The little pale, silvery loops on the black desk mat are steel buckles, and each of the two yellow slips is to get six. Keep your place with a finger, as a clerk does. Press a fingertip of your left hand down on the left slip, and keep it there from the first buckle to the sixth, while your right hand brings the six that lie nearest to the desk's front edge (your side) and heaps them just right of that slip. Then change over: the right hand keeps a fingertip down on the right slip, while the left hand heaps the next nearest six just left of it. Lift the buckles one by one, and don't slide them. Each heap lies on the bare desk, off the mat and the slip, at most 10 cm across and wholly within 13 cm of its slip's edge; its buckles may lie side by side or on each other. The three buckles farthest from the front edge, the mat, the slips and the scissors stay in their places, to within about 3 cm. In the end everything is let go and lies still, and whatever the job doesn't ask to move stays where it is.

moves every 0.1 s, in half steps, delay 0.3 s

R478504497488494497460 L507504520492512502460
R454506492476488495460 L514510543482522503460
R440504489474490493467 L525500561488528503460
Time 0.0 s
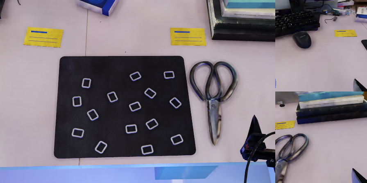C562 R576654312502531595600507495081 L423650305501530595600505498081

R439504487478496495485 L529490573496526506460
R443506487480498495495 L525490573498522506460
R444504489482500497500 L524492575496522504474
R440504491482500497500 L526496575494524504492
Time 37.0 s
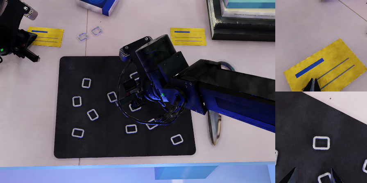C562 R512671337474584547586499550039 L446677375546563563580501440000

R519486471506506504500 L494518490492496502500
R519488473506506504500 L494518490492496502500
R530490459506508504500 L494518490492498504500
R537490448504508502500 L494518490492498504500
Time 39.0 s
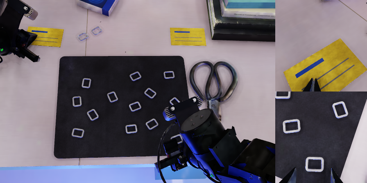C562 R532672307479583551591498541039 L446677375546563563580501440000

R496492508 L494518490492496502500
R498492508 L494518490492496502500
R498492508 L494518490492498504500
R498492508 L496518490492498504500
R498492506 L494518490492496502500
R498492506 L494518490492496502500
R498492508 L496518490494498502500
R498492508 L496518490494498504500
R498492508 L494518490492498504500
R498492506 L494518490492496502500
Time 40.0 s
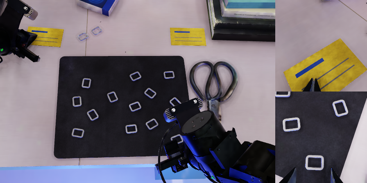C562 R532672307478583551591498541039 L446677375546563563580501440000

R498492506 L496518490492496502500
R498494506 L496518490492498502500
R498494506 L494518490492498504500
R498494506 L496518490492498504500
R498494504 L496518490492496502500
R498494504 L494518490492496502500
R498494504 L494518490492496502500
R498494504 L496518490494498504500
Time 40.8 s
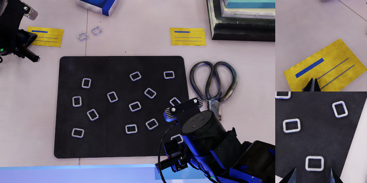C562 R532672308478583552591498541039 L446677375546563563580501440000

R498494504 L496518490494498504500
R498496504 L494518490492496502500
R498496504 L494518490492496502500
R500496504 L494518490492496504500
R500498502 L494518490492498504500
R498504504 L494518490492496504500
R498508508 L494518490492496502500
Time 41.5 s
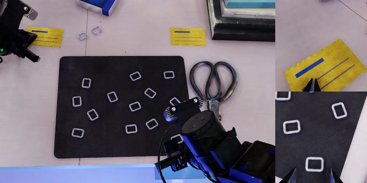C562 R532672308478582552591498541039 L446677375546563563580501440000

R498512508500502500500 L494518490492496502500
R498514504 L494518490492498504500
R500516502 L494518490492498504500
R502514502500504500500 L496518490492496502500
R502512502 L496518490492496502500
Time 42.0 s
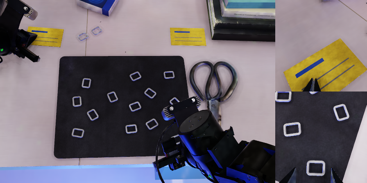C562 R531674309478582552591499541039 L446677375546563562580501440000

R502510502 L494518490494498502500
R502508502 L494518490494498504500
R500500500 L496518490492498504500
R500500500 L496518490492496502500
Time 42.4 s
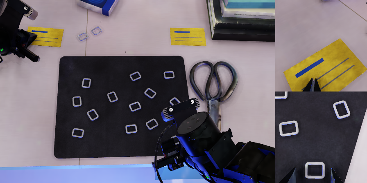C562 R531676309479582553592499539039 L446677375546563563580501440000

L494518490492496502500
L494518490492496504500
R502502500500500500460 L494518490492498504500
R502502500500500500460 L494518490492496504500
R502500500500500500476 L494518490492496502500
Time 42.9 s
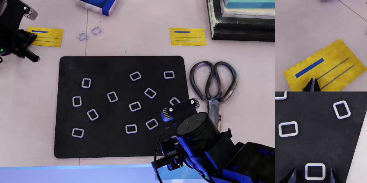C562 R531676309478582553592499539032 L446677375546563563580501440000

R500500500500500500477 L494518490492496502500
R500502500500500500477 L494518490492498504500
R502502500500500500477 L494518490492498504500
L494518490492496502500
L496518490492496502500
L496518490494498502500
L494518490494498504500
L496518490492498504500
L496518490492496502500
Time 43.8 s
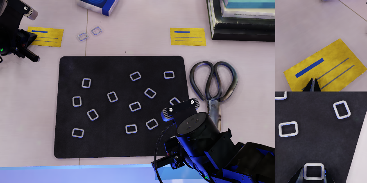C562 R531676309478582553592499539024 L446677375546563563580501440000

L494518490492496502500
L494518490492496504500
L494518490492498504500
L494518490492496504500
L494518490492496502500
L494518490492496502500
L494518490492498504500
L494518490492498504500
L494518490492496502500
L496518490492496502500
L496518490494498502500
L494518490494498504500
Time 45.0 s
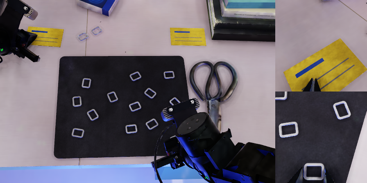C562 R531676309478582553592499539024 L446677375546563562580501440000

R500488498 L496518490492498504500
R500476498 L496518490492496502500
R483464521500494500490 L494518490492496502500
R466456544502488500490 L494518490492496504500
R455466558502486500490 L494518490492498504500
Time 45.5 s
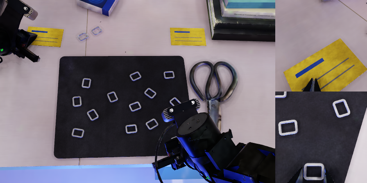C562 R532674308479583552592499539024 L446677375546563563580501440000

R453482560502486500490 L494518490492496504500
R451488560502486500490 L494518490492496502500
R466488540504490502490 L494518490492496502500
R464486542504492502490 L494518490494498504500
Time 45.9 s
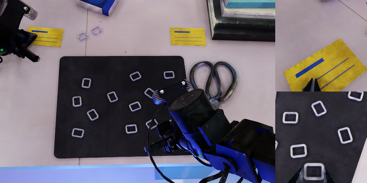C562 R524669318476583550589499545024 L446677375546563562580501440000

R457488554502490500490 L494518490494498504500
R449488566504488502490 L496518490492496502500
R468492541504492502490 L496518490492496502500
R468492541502492502490 L494518490492496504500
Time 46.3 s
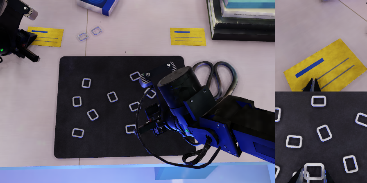C562 R517668328472583548586500550024 L446677375546563563580501440000

R455490554502490502490 L494518490492498504500
R449490564504488502490 L494518490492496504500
R468494539504492500490 L494518490492496502500
R468496539502492500490 L492518490492496502500
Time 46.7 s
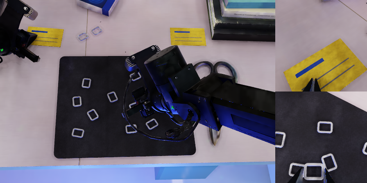C562 R511668336470583547584500554024 L446677375546563563580501440000

R459494552502490500490 L494518490492498504500
R451494564502488500490 L496518490492498504500
R468494539502490500490 L496518490492496502500
R468496537502490500490 L494518490492496502500
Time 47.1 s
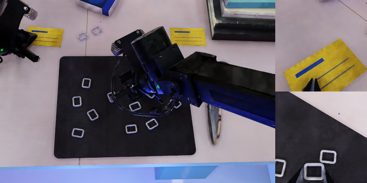C562 R503669347467583545581500559024 L446677375546563562580501440000

R460498550502490500490 L494518490494496504500
R451498564502488502490 L494518490494498504500
R470498539502492502490 L494518490492496504500
R470500535502492500490 L494518490492496502500
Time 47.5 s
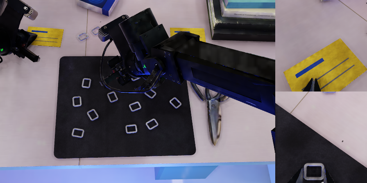C562 R497669355465583544578499563024 L446677375546563563580501440000

R464500542502492500490 L494518490492496502500
R462502544502490502490 L494518490492498504500
R470502535500492500490 L494518490492498504500
R479498525502494500490 L494518490492496502500
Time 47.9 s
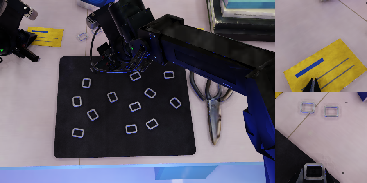C562 R491671363463583542575500567024 L446677375546563563580501440000

R483502517502494502490 L496518490492496502500
R485504515502492502490 L496518490492498502500
R487506515502494502490 L494518490492498504500
R487504513502494502490 L494518490492498504500
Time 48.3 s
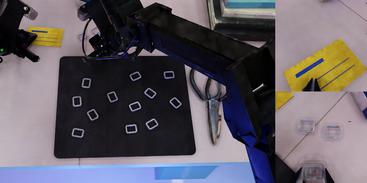C562 R487674368461583540572500570024 L446677375546563563580501440000

R487500513504494502490 L496518490492496502500
R487500513504494502490 L496518490492496502500
R487500513504494502490 L494518490492496504500
R490500510 L494518490492498504500
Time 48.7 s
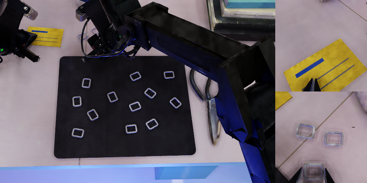C562 R486676370460583538570500572024 L446677375546563563580501440000

R494500504502498500514 L494518490492496504500
R496502502500498500508 L494518490492496502500
R496500502500500500505 L494518490492496502500
L494518490494498504500
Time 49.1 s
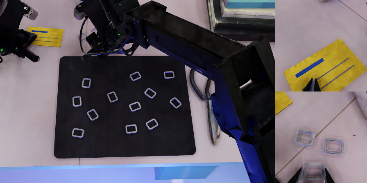C562 R485676371459583539568500573025 L446677375546563562580501440000

L494518490494498504500
L494518490492496502500
L496518490492496502500
L496518490492498502500
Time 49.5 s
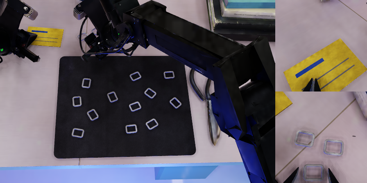C562 R485676372459583538568500573031 L446677375546563563580501440000

L494518490492498504500
L496518490492498504500
L496518490492496502500
L494518490492496502500
R500490500 L494518490494496502500
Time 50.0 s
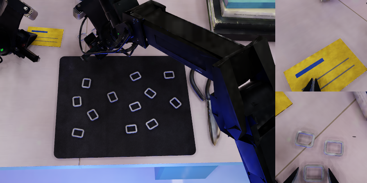C562 R484676372459583539568500573031 L446677375546563562580501440000

R500480500 L494518490494498504500
R497468478500488500500 L494518490492498504500
R494456460502476502500 L496518490492496502500
R491454439504472504500 L496518490492496502500
R487460431506474504500 L494518490492496504500
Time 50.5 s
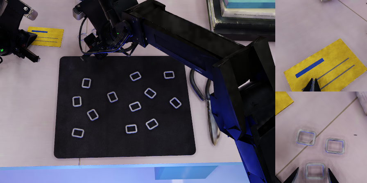C562 R485675369459584535566500576031 L446677375546563563580501440000

R487472435506478504500 L494518490492498504500
R487476435504478506500 L494518490492496504500
R487476435504478506500 L494518490492496502500
R487476437506478506500 L492518490492496502500
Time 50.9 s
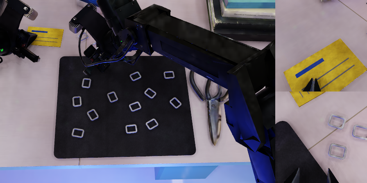C562 R484672356455585529554501584031 L446677375546563563580501440000

R485478435506478506500 L494518490492498504500
R487480431506478506500 L496518490492498504500
R487482435504480506500 L496518490492496502500
R487482435504478506500 L494518490492496502500
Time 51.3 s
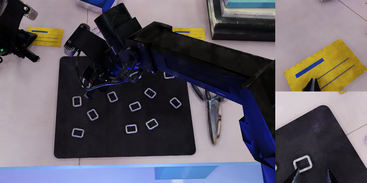C562 R483671343451584522543501590031 L446677375546563563580501440000

R487486433504478506500 L494518490492496504500
R489486439504480506500 L494518490492498504500
R487486445504478506500 L494518490492498504500
R490488455504480506500 L494518490492496502500
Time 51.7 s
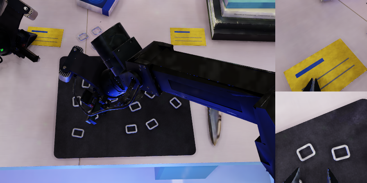C562 R481671327448584514529502596031 L446677375546563563580501440000

R490488461504482506500 L496518490492496502500
R491488474502486506500 L496518490492498502500
R491488480502492506500 L494518490492498504500
R495490482502496506500 L496518490492498504500
